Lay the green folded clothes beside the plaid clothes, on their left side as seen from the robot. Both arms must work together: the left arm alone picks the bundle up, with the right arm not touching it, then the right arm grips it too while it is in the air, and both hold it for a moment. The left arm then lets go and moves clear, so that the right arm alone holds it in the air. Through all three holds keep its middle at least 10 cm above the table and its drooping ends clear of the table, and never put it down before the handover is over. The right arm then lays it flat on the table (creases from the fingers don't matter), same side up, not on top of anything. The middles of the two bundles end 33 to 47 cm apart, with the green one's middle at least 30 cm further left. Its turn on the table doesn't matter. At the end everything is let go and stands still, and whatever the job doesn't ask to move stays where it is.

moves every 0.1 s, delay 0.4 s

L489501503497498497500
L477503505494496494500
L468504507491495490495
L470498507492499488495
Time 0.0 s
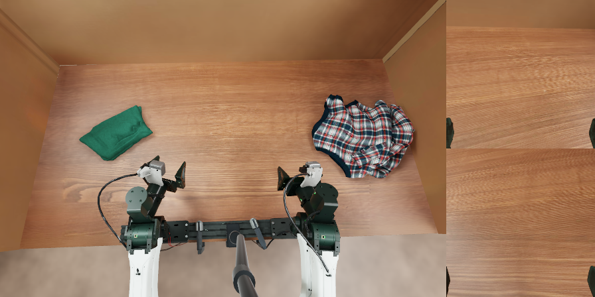C571 R556692300481547586597522510095 L451683304528526592596487474096

L479492506495502489500
L479491507496503490500
L475491509496502490500
L474491509496501492500
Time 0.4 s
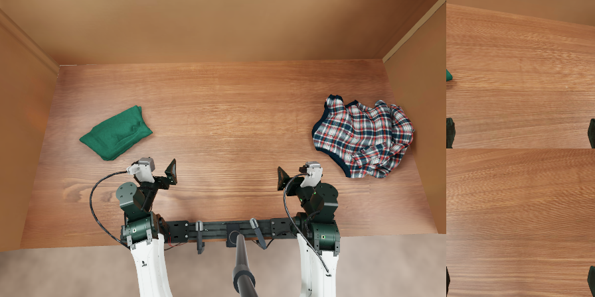C571 R556692300481547586597522510095 L438688306518536592596474491091

L472491510497501492493
L467491511496499492493
L469493510496499493500
L468494510496498493500
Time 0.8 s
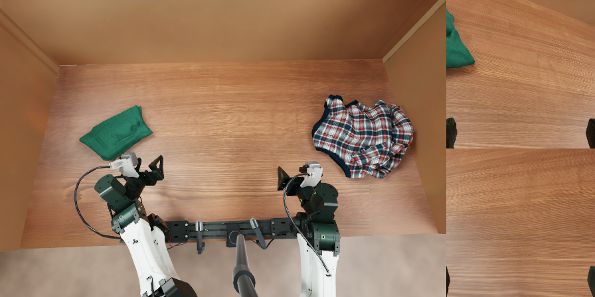C571 R556692300481547586597522510095 L429689308519544588591459500091

L464495510495497492500
L466494510496497493500
L464495510495497493493
L462497510494496492493
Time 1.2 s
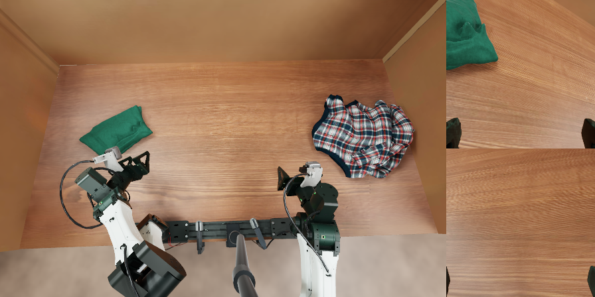C571 R556692300481547586597522510095 L418691311521550584585449509085

L463497510495496493500
L462498510494495493500
L459499510493494492500
L461500509493494493500
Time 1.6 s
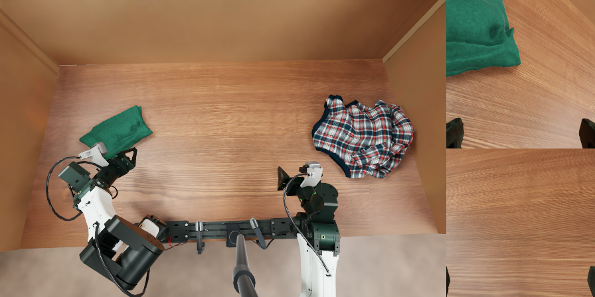C571 R556692300481547586597522510095 L406692314522556579577440521078

L459501508492493492493
L458502508491493490493
L459502508492493491500
L458503508492492491500
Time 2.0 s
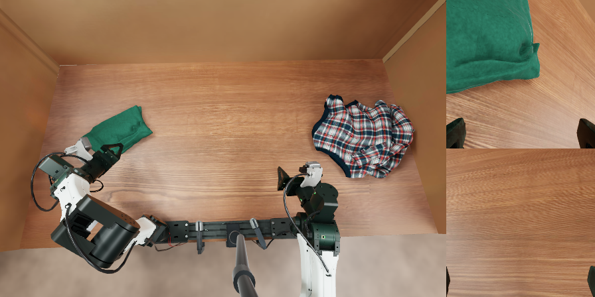C571 R556692300481547586597522510095 L395692317524561575569435531078

L457503508491492490500
L460503507492492491500
L459504507491492491494
L457504507490491490494
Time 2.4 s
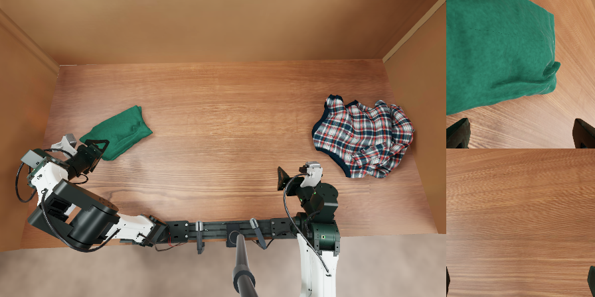C571 R556692300481547586597522510095 L385693319527566570560432542072

L459505507492492491500
L458509506491492491500
L460511505491492490500
L461513506492492491500
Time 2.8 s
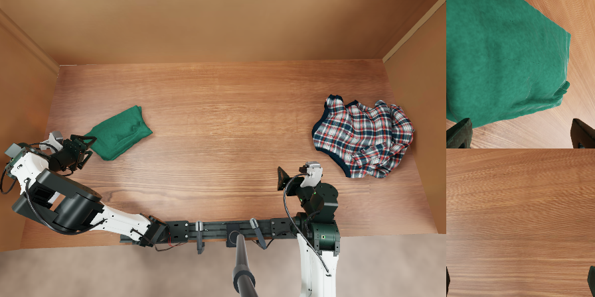C571 R556692300481547586597522510095 L371694323530571563547431555067

L473519502494494494500
L483522500497495497500
L490522498498497497500
L492520498499497498500
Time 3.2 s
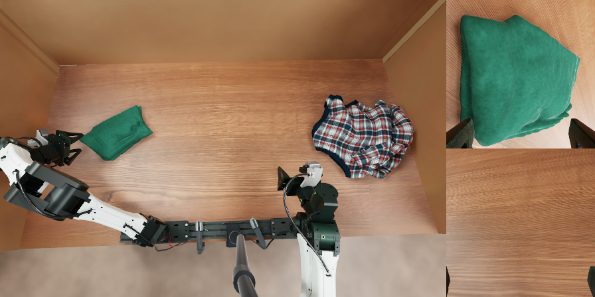C571 R556692300481547586597522510095 L359697326534574558536433565067

L493519498499498498500
L494514497
L496514497
L496515497
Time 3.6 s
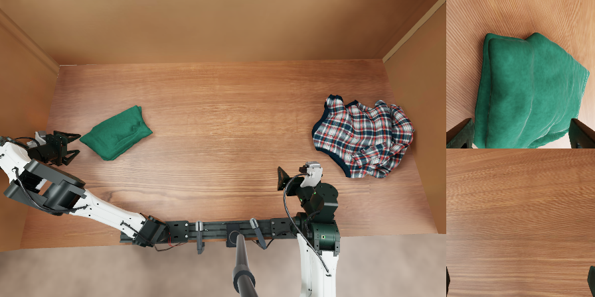C571 R556692300481547586597522510095 L356702326534575556532434568067

L496516497
L498518496
L500519495499498497500
L500517495499498496500
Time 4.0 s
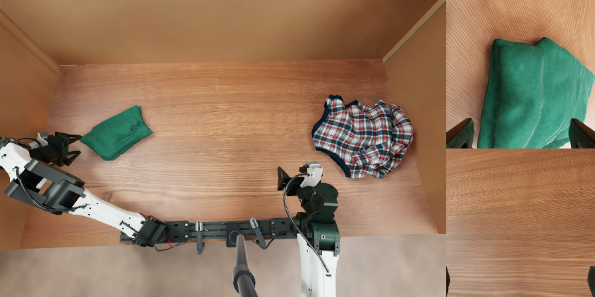C571 R556692300481547586597522510095 L355704327533576556532435568067

L500513495499499496500
L499511496500499497500
L499509496
L499508496
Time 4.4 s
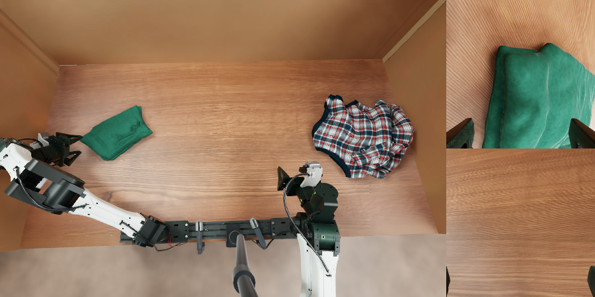C571 R556692300481547586597522510095 L355707327533576557532435568067

L499508496
L499508496
L499508496
L499508496
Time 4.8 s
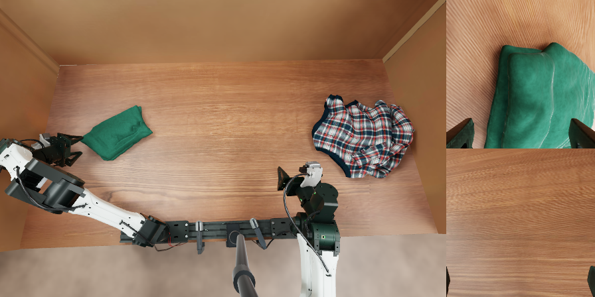C571 R556692300481547586597522510095 L355707326533576556532435569067

L499508496
L501506498
L501502500
hold
L501499502
L500499502
L501499502
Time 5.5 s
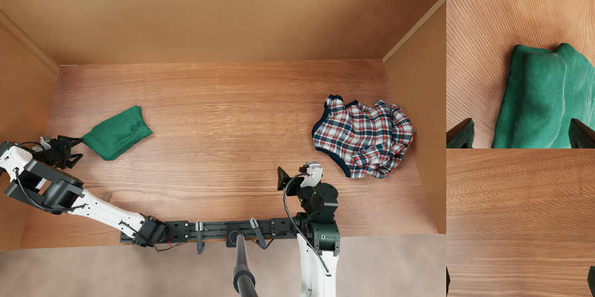C571 R556692300481547586597522510095 L354710325534576556530435570067

L501499502
L500499502
L501499502
L500499502
L501499502
L500499502
L500499502
L500499502
L501499502
L505502509
L510504515
L516507520
L521506523
L520504523
L516503519
L509500511500499499486
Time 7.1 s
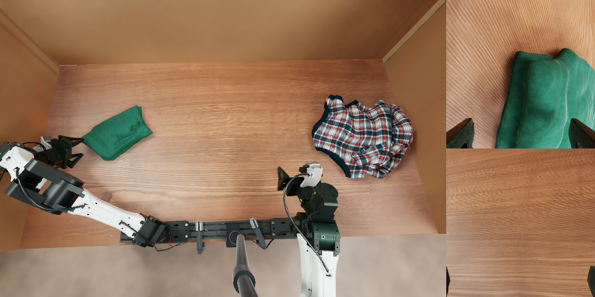C571 R556692300481547586597522510095 L355712327533575557531434569067

L505499504500499499486
L503501499499500500483
L502503497499500500487
L503504498498500500483
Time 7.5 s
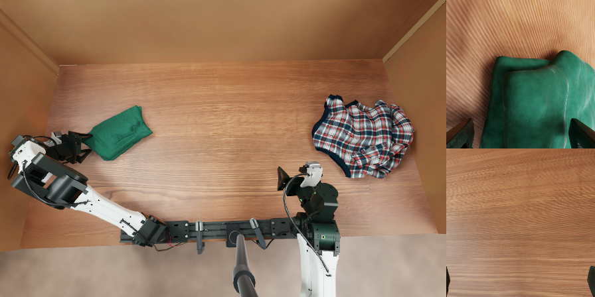C571 R556692300481547586597522510095 L359715333534574558530433568060

L504505498498501500487
L504505498498501500482
L504506498498501500484
L504507498498501500477
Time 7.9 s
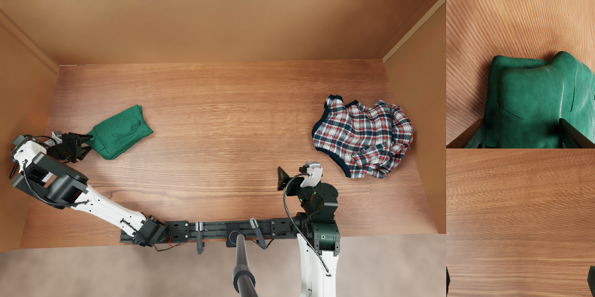C571 R556692300481547586597522510095 L359715333534574558529433568048

L504508498498501500477
L504509498498501500471
L504509498498501500473
L505510498497501500462
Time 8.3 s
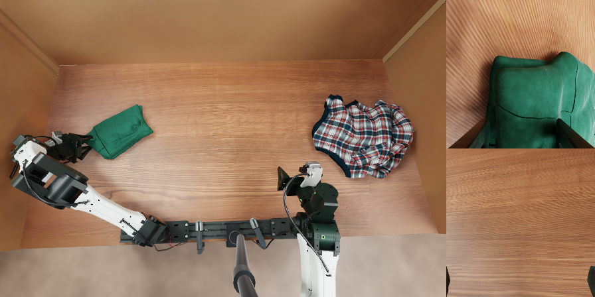C571 R556692300481547586597522510095 L359715333534574558529433568045

L505510497496501500463
L504510497496501501464
L505510497496501500464
L505510497496501500490
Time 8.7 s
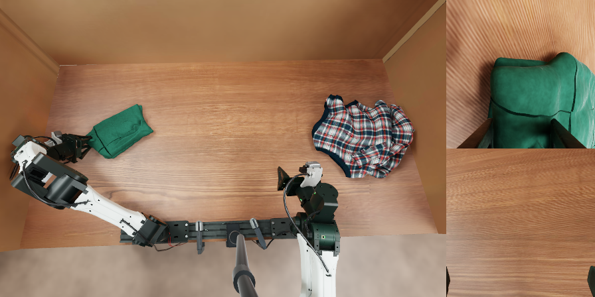C571 R556692300481547586597522510095 L359715333534573559529432567037

L505510498499501497490
L505509498502501493490
L506508499507501488490
L505507500510501484490
L506506501512502482490
L507505502513502481490
L510488505513502483490
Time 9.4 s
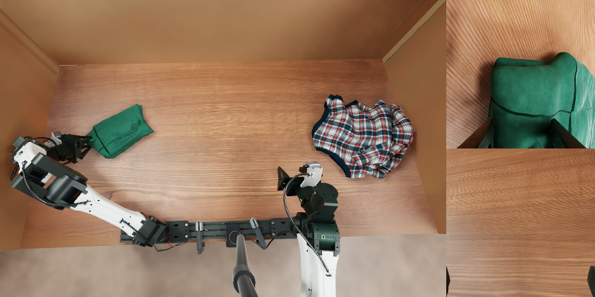C571 R556692300481547586597522510095 L359715333537569563526428564037

L513471508512502485490
L514458512505502496466
L510449517502502508485
L509445517498502513486
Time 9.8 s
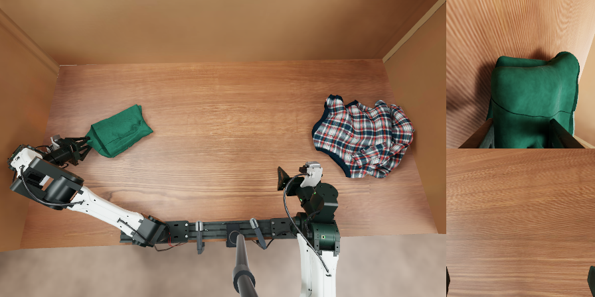C571 R556692300481547586597522510095 L360714332549550571509416554035

L510441516496501514486
L507456511498500510486
L505473505499499505490
L504484503
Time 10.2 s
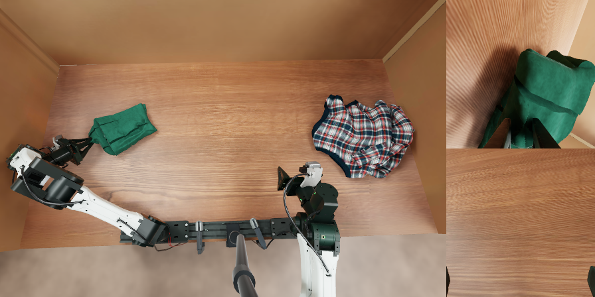C571 R556692300481547586597522510095 L363706334552549569506417555015

L504486503
L503484503
L503484503
L503483504502501503490
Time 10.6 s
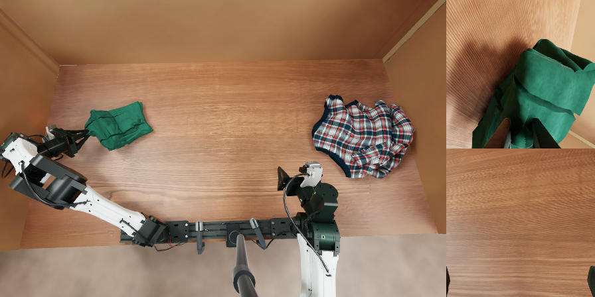C571 R556692300481547586597522510095 L365699336549555568512419557015

L503483504502501503490
L503483504502501503490
L503483503502501503490
L502483503502501503490
L501483503502501503490
L501484503502501503490
L500483503502501503490
L500484503502500503490
L500484504502501504490
L500484504502501504490
L500483503502500503490
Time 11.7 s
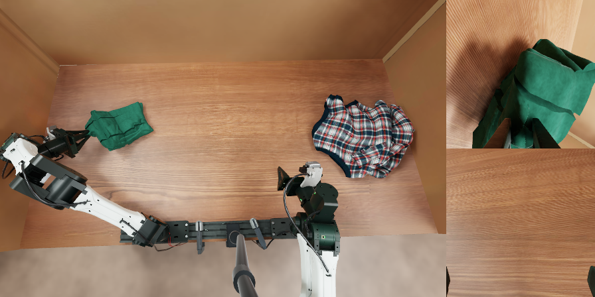C571 R556692300481547586597522510095 L365699336549555568511419558015

L500483504503500504490
L500483503502501503490
L501483503502501503490
L500483504503501504490
L499483504503501504490
L500483504503501504490
L500483504503501504490
L507471508503500504490
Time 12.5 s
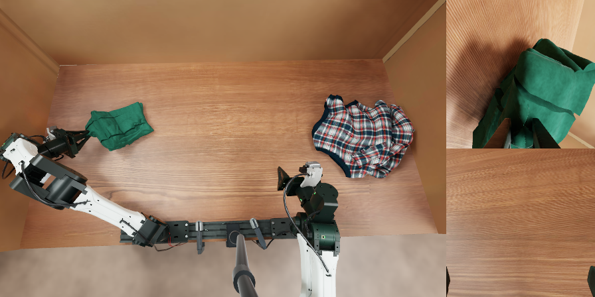C571 R556692300481547586597522510095 L365700336549555567511419558015

L515458511502500504490
L515459510502500503490
L518454512503499503490
L521455512502498502490
L524452512
L520457511
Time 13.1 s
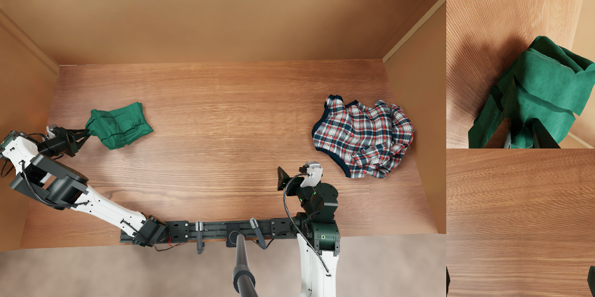C571 R556692300481547586597522510095 L368694338548557567513420559015

R496496504500501503500 L520457511502498501490
R493493507499501506500 L521456511
R491490510498503509500 L525451512501497501490
R495491507498504507500 L521456510
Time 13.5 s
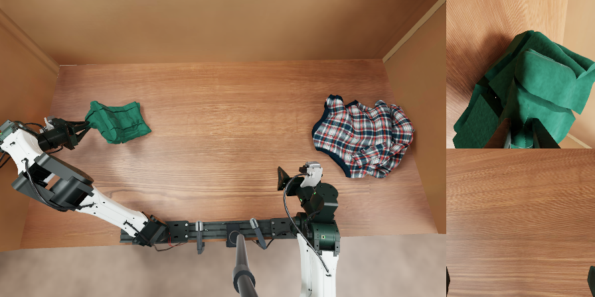C571 R556692300481547586597522510095 L373684341546558567514420559015

R493484510499505510500 L523455510502498501490
R491476515501506512500 L525456510502497501490
R487472518500507515500 L530452512501497501490
R492477513500507512500 L525456510503498501490
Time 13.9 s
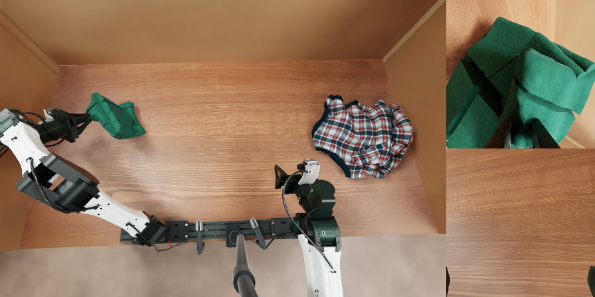C571 R552693301476549584595528511095 L379675344545559567513421560015

R493476514500508513500 L528458509502497501490
R491473517500507515500 L531460509502496502490
R486469519500507517500 L538457510502496502490
R490475514500506513500 L533463506502497501490
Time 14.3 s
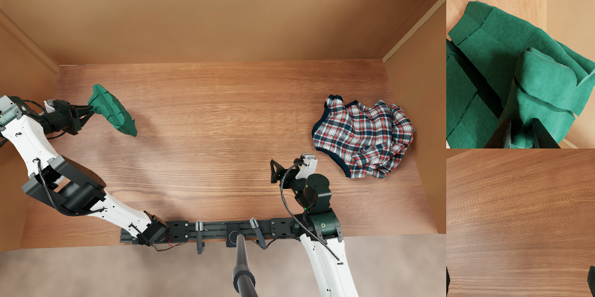C571 R548689305473548583592539507095 L386667347543561567512423562015

R489474514501506514500 L534469505501495500490
R488472517501506515500 L537476505499494500490
R484468520501506516500 L543477505498494501490
R489474515500505513500 L534477503500495501490
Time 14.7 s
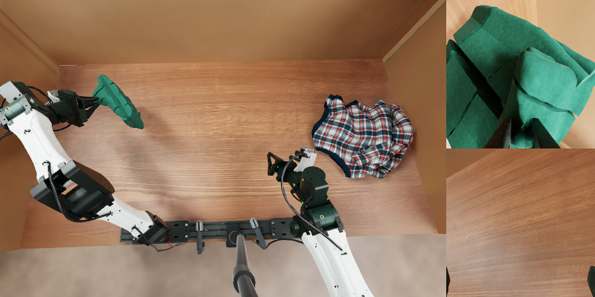C571 R544685309470547583586551502095 L395658350540562568513423562015

R489474515500506513500 L533478502500494501490
R487471517501506515500 L536482502500493501490
R484467521501506517500 L543484503499492502490
R489473516501505514500 L534484501500494501490
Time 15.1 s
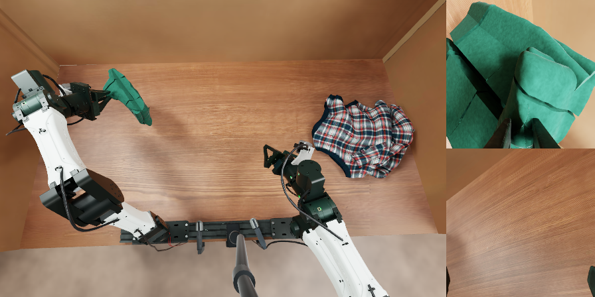C571 R539680314468545583579562497095 L407654352536564567512425565015

R488473516501505514500 L531483501500493501490
R486471517501505515500 L532485502500492502490
R483465520502506517500 L540485503499491503490
R488472515501505513500 L531484501501492502490
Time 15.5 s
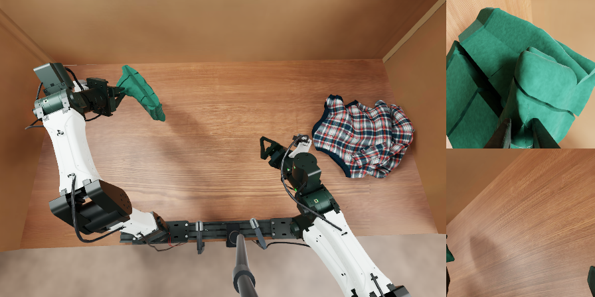C571 R535676319465543583569571492095 L419653354533567567511427567015

R488474515501505514496 L528483502501491503490
R486470517501505515500 L530484502501491503490
R483467520501505517500 L537483504501491504490
R487472516501505514500 L527481503503492503490
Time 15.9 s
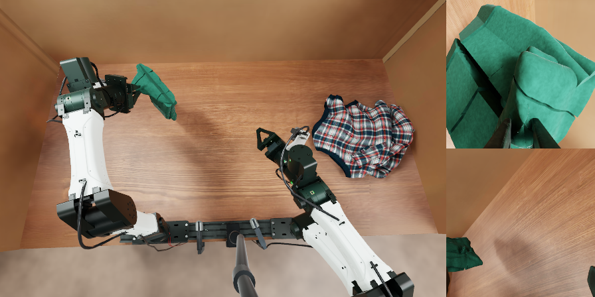C571 R531672323463542583560579487095 L432652355529570566510430570015

R487472515501505514500 L524477504504491503490
R485471517501505515500 L527475505504490503490
R483467520501506517500 L535472507504490503490
R487472515501505514500 L526474507504491502490
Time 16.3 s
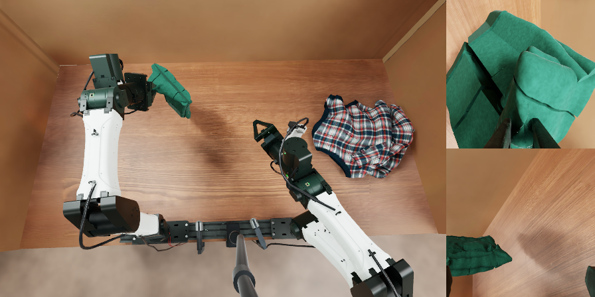C571 R526667328461538584548586483092 L444654356524574563509434574015

R488473515501505514500 L524480508503490502490
R486471517501505515500 L528486509501489503490
R483468520500505517500 L535485511501489503490
R487472515501505514500 L525483509503491502490
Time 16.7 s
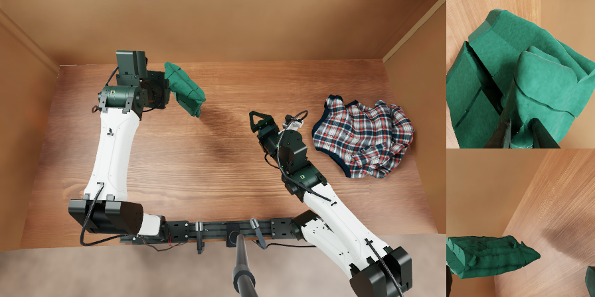C571 R521663332459535584536591479092 L455650357520574564507434574015

R486471516501505515500 L523482509503490502490
R485471517501505516500 L526481509503490503490
R483469519500505517500 L530481511504490503490
R488475514500504513500 L521484509504491502490
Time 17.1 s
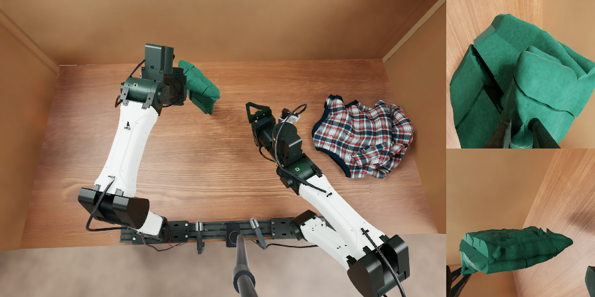C571 R517658337458531585522594476092 L467650358515577562506437577015

R490475512501504512500 L515485507504491502490
R490476511502504511500 L513483507504492502490
R490476511502504510500 L513483508505492502490
R491478510502503509500 L512484507505493501490
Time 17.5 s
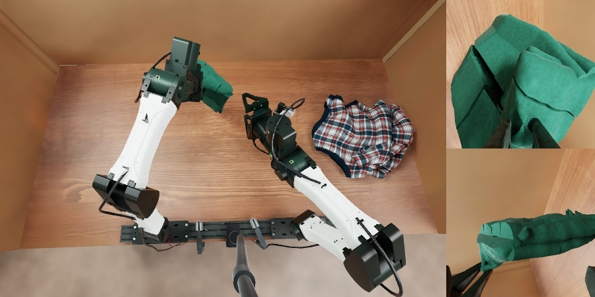C571 R512654341457528586509596473092 L477649359510579560504439579015

R493480509502503508500 L509485505505494501490
R494482507502502506500 L505486504505495501490
R495482506502502505500 L504485504505495501490
R495481506503502505500 L504486504504496501490
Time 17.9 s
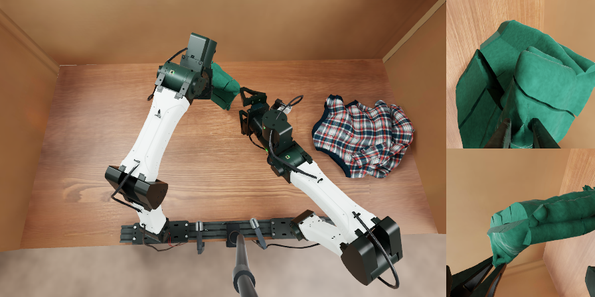C571 R510651344458526587500596472092 L482649361506580560501440580015

R494482507503502505500 L507486505504496501490
R493483507502502505500 L508487505504496501490
R494483506503502505500 L507487504505496501490
R496483505503502504500 L503488503505496501490
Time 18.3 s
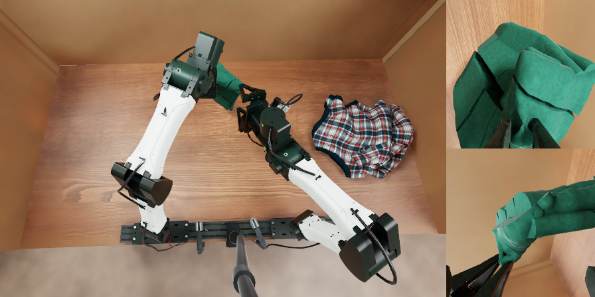C571 R509649345458524587495596471092 L484648361505580560500440580015

R497485504503501503500 L500487503505497501490
R497486504503501502500 L498487503505497501490
R497486503503501502500 L498488503505497501490
R497486503503501502500 L498488502505497501490
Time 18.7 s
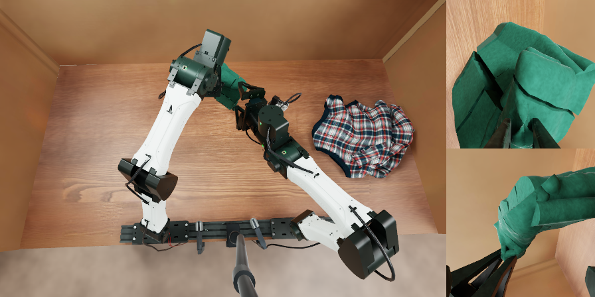C571 R508648346458524587492595471092 L487648361504580560499440580015

R497486503503501502500 L498488502505497501490
R497486503503501502500 L499489502504497501490
R497485503503501501500 L499489502504498501490
R498488502503501501500 L499488502505498501490
